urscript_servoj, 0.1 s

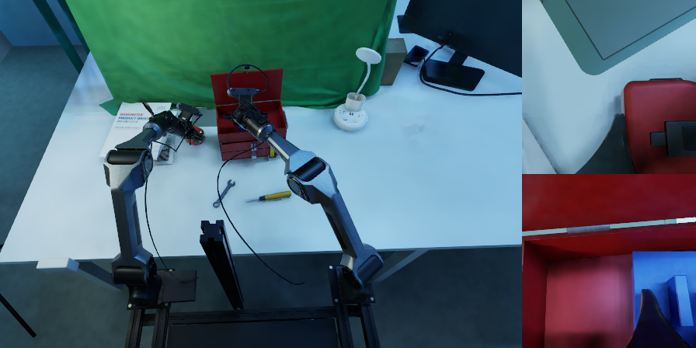R joints 39 137 -129 -28 54 46, 531 13 142, 66 3 -75, 3 -100 -1, 34. L joints -6 129 -98 -23 34 43, 548 216 30, 46 -26 -85, -49 -87 -1, 66. Camera -199 -25 914, 54 -1 -84, -2 -100 0
servoj([0.6819, 2.3838, -2.2590, -0.4883, 0.9452, 0.7962]) # right
rq_move(168) # right
servoj([-0.1081, 2.2562, -1.7102, -0.3955, 0.6011, 0.7571]) # left
rq_move(87) # left

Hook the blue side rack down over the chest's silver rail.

servoj([0.6820, 2.3805, -2.2413, -0.5024, 0.9305, 0.8036]) # right
rq_move(169) # right
rq_move(191) # left
